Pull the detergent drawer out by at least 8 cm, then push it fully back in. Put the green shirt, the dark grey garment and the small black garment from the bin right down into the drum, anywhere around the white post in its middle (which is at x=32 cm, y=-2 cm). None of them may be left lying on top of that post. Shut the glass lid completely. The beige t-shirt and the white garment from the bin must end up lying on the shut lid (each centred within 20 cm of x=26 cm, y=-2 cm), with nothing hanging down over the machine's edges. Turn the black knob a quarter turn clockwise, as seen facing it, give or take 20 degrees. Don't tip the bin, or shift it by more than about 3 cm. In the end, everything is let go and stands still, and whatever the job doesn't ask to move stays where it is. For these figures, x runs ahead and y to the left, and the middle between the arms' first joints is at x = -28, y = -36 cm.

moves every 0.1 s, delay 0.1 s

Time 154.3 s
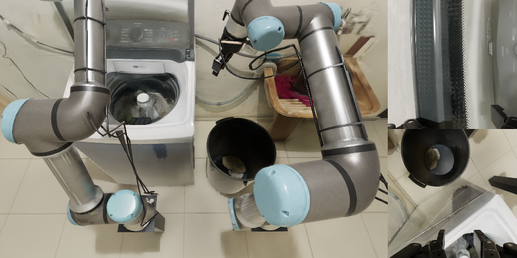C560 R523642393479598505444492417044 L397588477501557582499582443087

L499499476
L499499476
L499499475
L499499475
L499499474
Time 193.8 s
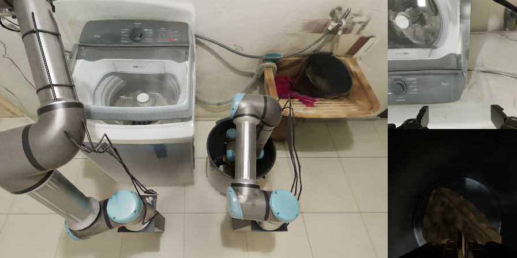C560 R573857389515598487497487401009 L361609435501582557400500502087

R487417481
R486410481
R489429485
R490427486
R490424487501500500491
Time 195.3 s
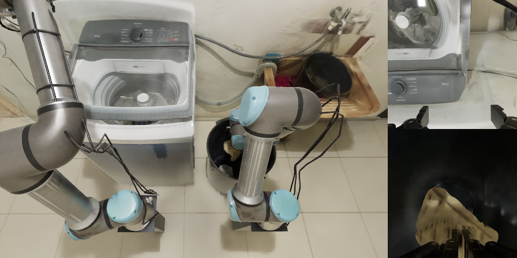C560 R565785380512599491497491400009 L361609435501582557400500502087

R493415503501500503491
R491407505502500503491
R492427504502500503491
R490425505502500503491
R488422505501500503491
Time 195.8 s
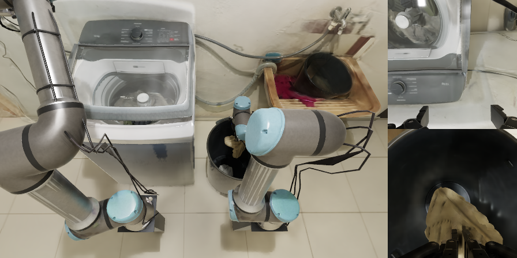C560 R563761381509599492497492400009 L361609435501582557400500502087

R484415506502500504491
R481408507502500505491
R485427505502500504491
R482426505503500505491
R480423506503500505491
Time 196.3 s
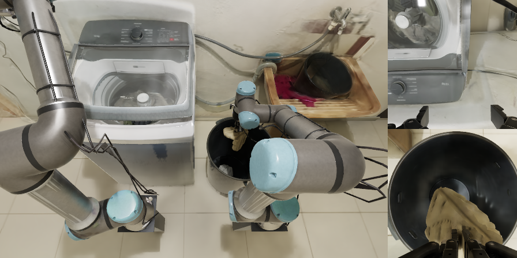C560 R558737382505600494497494400009 L361609435501582557400500502087

R476416507503500506491
R480433506503500505491
R477430506503501505491
R474427506503501505491
R470419508503500506491
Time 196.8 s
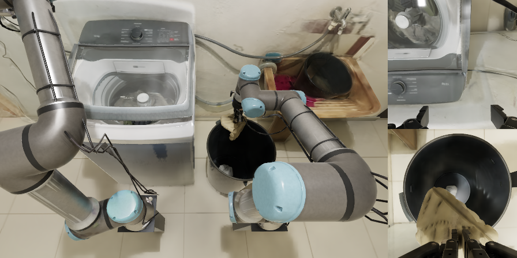C560 R552715384500600496497496400009 L361609435501582557400500502087

R467412508503500507491
R474430506503500505491
R473428506503500505491
R472426507503500505491
R469418508503500506491
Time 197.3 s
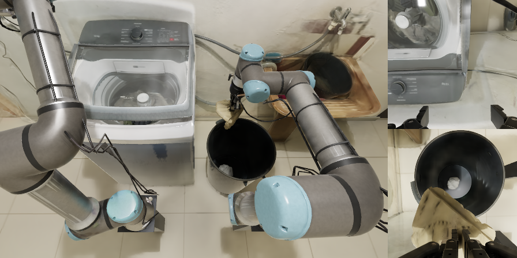C560 R543693386494600499497499400009 L361609435501582557400500502087

R467412509503500507491
R474431506503500505491
R473429506503500506491
R472427507503500506491
R469419508503500506491
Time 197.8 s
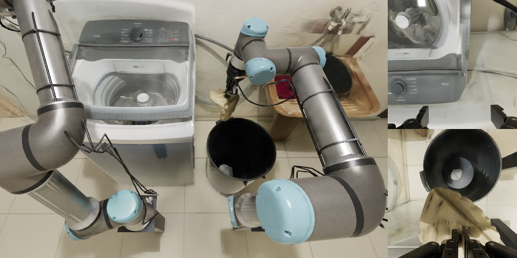C560 R535670388488599502497502400009 L361609435501582557400500502087

R467413509503500507491
R474432507502500505491
R473430507503500505491
R472427507503500505491
R469419508503500506491
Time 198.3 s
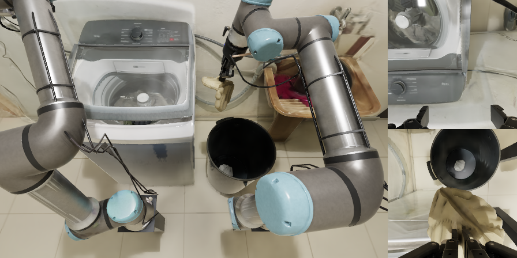C560 R526647390482598505497504400009 L361609435501582557400500502087

R475436506502500505491
R482455504502500504491
R490474502
R495487501
R497494501
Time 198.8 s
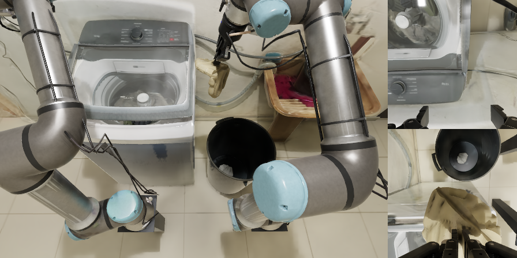C560 R520630392478597507497506400009 L361609435501582557400500502087

R498497501
hold
hold
hold
hold
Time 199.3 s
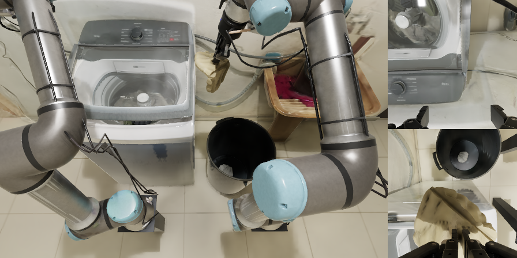C560 R519628392477597507497507400009 L361609435501582557400500502087

hold
hold
hold
hold
hold
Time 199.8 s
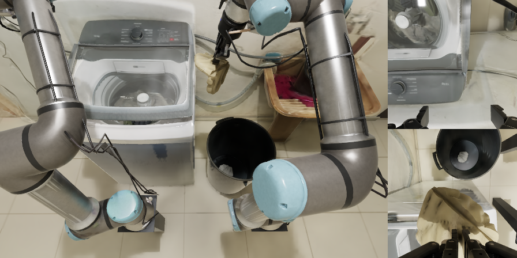C560 R519628392477597507497507400009 L361609435501582557400500502087

hold
hold
hold
hold
hold
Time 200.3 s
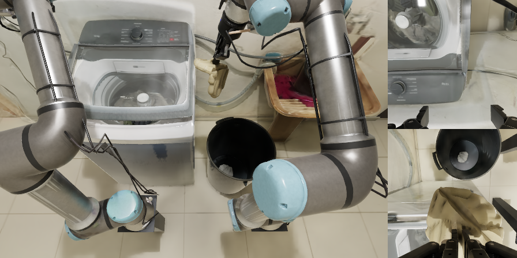C560 R519629392477597507497507400009 L361609435501582557400500502087

hold
hold
hold
hold
hold
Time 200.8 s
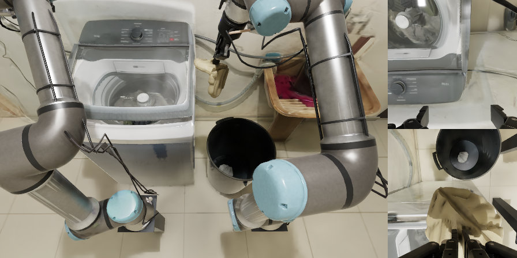C560 R519629392477597507497507400009 L361609435501582557400500502087

hold
hold
hold
hold
hold
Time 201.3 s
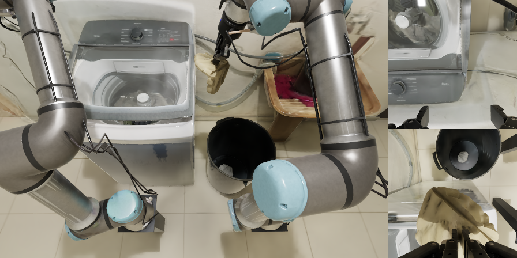C560 R519629392477597507497507400009 L361609435501582557400500502087

hold
hold
hold
hold
hold
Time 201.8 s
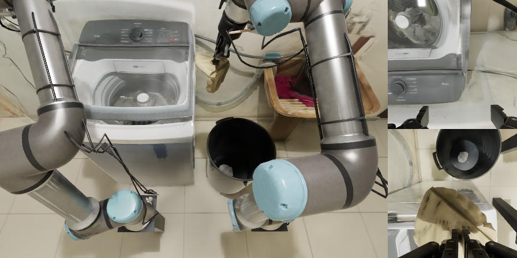C560 R519628392477597507497507400009 L361609435501582557400500502087

hold
hold
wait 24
R495502506
R479506523502499498491
R452512546505498496491
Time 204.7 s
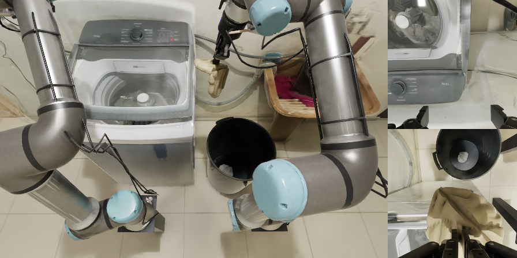C560 R519629393477597507497507400009 L361609435501582557400500502087

R416522570509497495491
R375535587513497495491
R391531571512497496491
R416524550509498498491
R391534548511498499491
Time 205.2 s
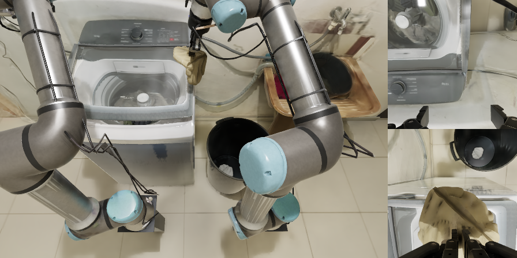C560 R494635411481597515500515401009 L361609435501582557400500502087

R354549546514498500491
R372543537512498500491
R400534524509498500491
R378544515510498502491
R352557505512498504491
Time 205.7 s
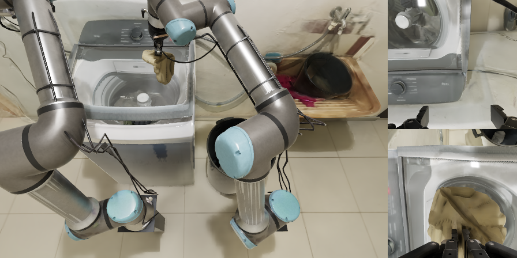C560 R460647423481595526502526404009 L361609435501582557400500502087

R372549501510499504491
R404538498508499503491
R398542489508499504491
R397544482508499504491
R405541480507499504491
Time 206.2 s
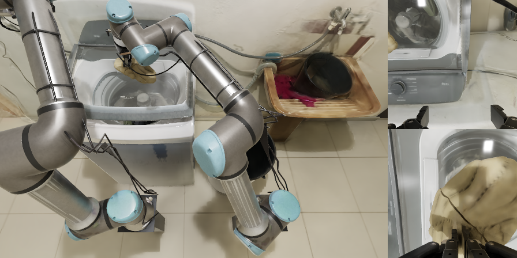C560 R425660423478591534502536407009 L361609435501582557400500502087

R429531483505499503491
R455520488503500502491
R476511493
R488505497
R494502498
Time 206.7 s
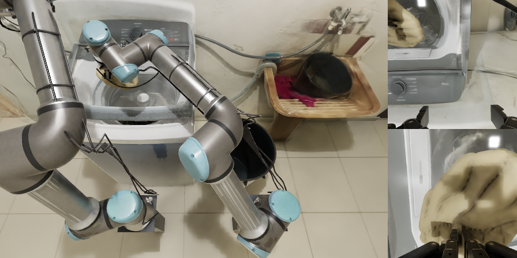C560 R406669419475589538502540408009 L361609435501582557400500502087

R497501499
hold
hold
hold
hold
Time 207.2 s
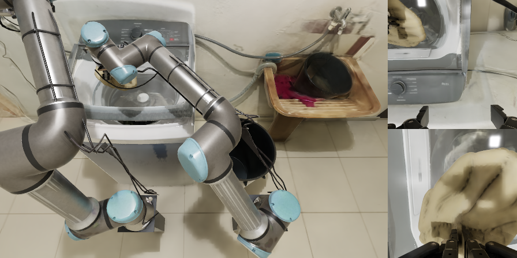C560 R404669418475589539502540409009 L361609435501582557400500502087

hold
R501500500500499500535
R501500500500499500535
R501500500500500500535
R501499500500500500535
R501498501501500501522
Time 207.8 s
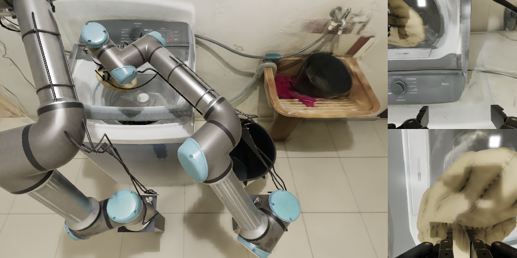C560 R404670418475589538502540408029 L361609435501582557400500502087

R501497501501500501507
R500498501
hold
hold
hold
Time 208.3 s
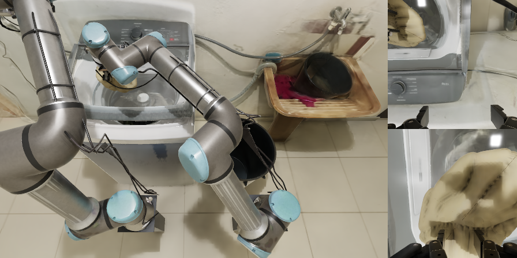C560 R405669418474588539502541409044 L361609435501582557400500502087

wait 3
R500498499
R500496499
R506485496
R512475492
R518465488
R523457486
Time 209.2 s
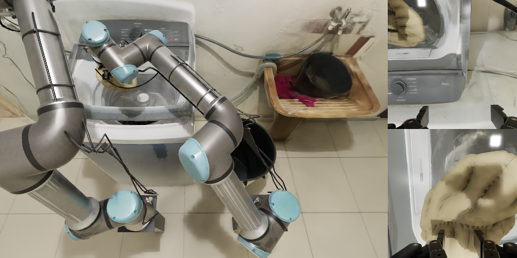C560 R406667418474588539502541409044 L361609435501582557400500502087

R519466489
R514477492
R508487495
R504493498
R502497499
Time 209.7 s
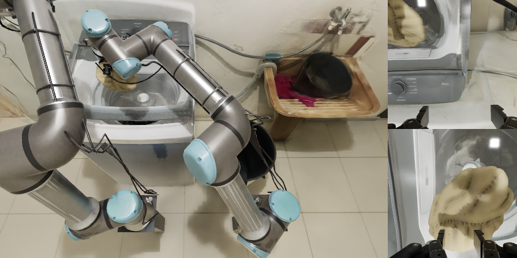C560 R410657415474588539502541409044 L361609435501582557400500502087

R501499500
R501499500
hold
hold
hold
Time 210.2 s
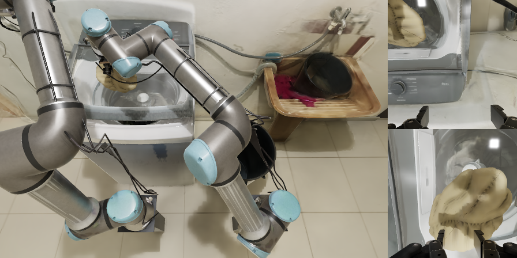C560 R411657415474588539502541409044 L361609435501582557400500502087

hold
R510498503498501499500
R539491511496505499500
R582481518491510499500
R632471521486517499500
R616475517487515499500
R648471507484520500500
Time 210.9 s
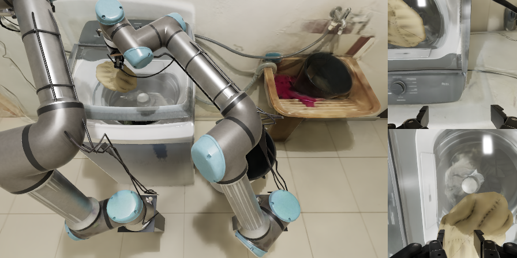C560 R428653419477591535496535407044 L361609435501582557400500502087

R612479501487515501500
R642477488484520502500
R609483487487515502500
R636482470484521503500
R603487473487516502500
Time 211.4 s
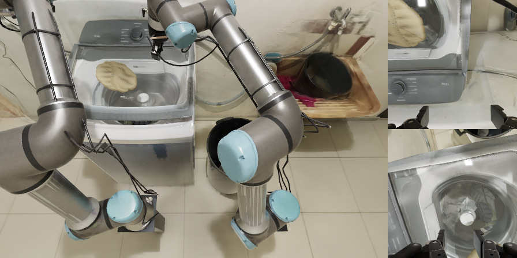C560 R467645420482595525478521405044 L361609435501582557400500502087

R623488455484521504500
R629491438482524506500
R604494446486520505500
R599497437485521506500
R583500439487519506500
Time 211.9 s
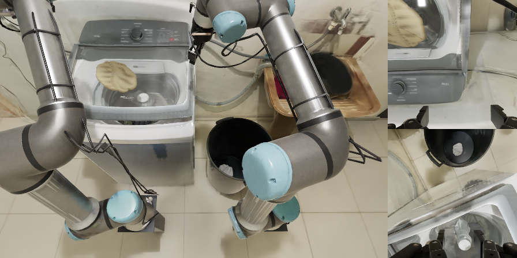C560 R503642407482598513458504410044 L361609435501582557400500502087

R565502447489516505500
R544502461492511504500
R526502476495507502500
R513501487497504501500
R506501494
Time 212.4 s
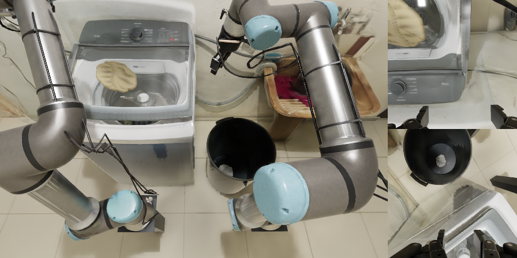C560 R522642394479598506445493417044 L361609435501582557400500502087

R503501497
R501501498
hold
hold
hold
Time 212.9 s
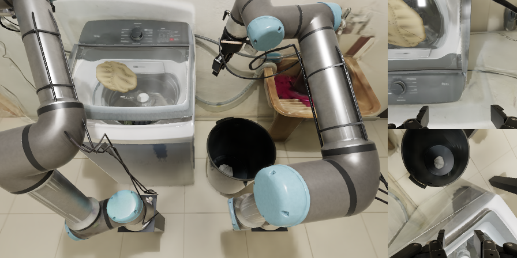C560 R523642393479598505444492418044 L361609435501582557400500502087

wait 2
R500503503
R501511510
R503525521499502499500
R506544534499505498500
R510564545498507497500
R514584554498510496500
R518603560497512495500
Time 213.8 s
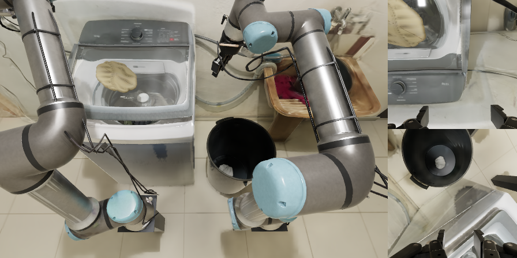C560 R524651400481598505441492420044 L361609435501582557400500502087

R522622562496514494500
R518598548497511496500
R521611544497512495500
R525624539497513495500
R520601529497511495500
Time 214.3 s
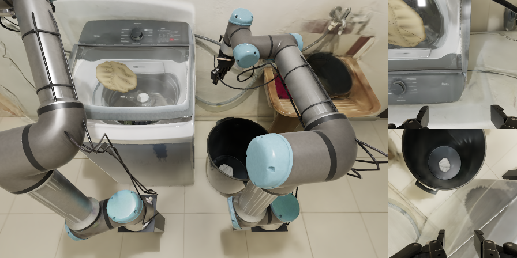C560 R529683416486599504431493428044 L361609435501582557400500502087

R525618525497513495500
R529632517497514494500
R524607512497512495500
R529622503497514494500
R532632493497515493500
